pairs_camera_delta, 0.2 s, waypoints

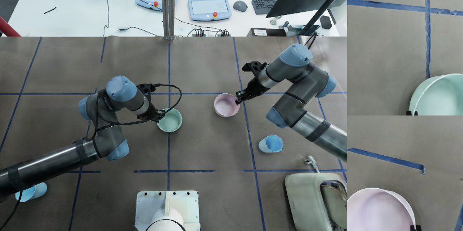R 309 -66 780, -26 40 88, 93 -14 34, 2. L -78 20 762, 27 34 90, 96 -8 -25, 3. Camera 786, 0 -35 -94

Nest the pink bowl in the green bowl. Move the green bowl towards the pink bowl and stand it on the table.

R: position x=+0 y=+0 z=+0 rotation rx=+0.0 ry=-0.1 rz=+0.0 grip=-2 | L: position x=+2 y=+4 z=+9 rotation rx=+0.1 ry=+0.1 rz=+0.0 grip=-3
